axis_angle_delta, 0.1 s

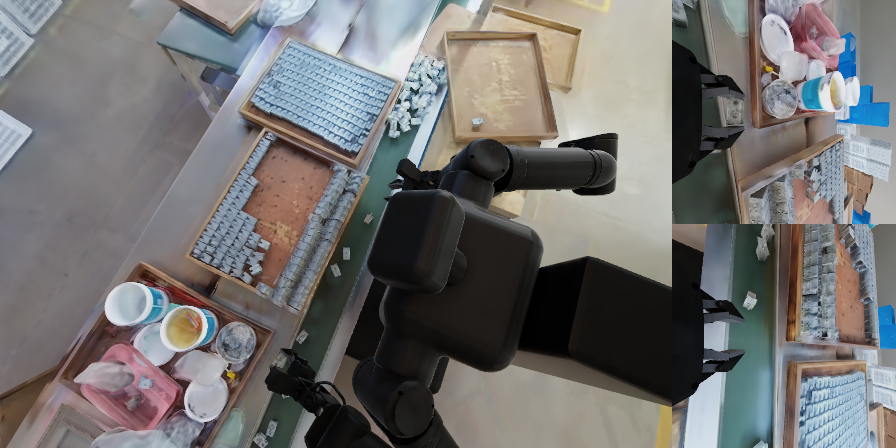R 131 -306 58, 63 10 -77, 8 -100 -6, 44. L 234 320 107, 70 -11 -70, -13 -99 3, 45. Camera 136 148 1101, 11 -25 -96, -91 -40 0

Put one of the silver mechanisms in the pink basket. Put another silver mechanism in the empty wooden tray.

right position: 0.6 1.3 -0.1; rotation: -0.04 -0.06 1.00 16.0; gripper: 4.6
left position: 4.7 5.7 2.3; rotation: 0.24 0.29 0.93 4.8; gripper: 0.0
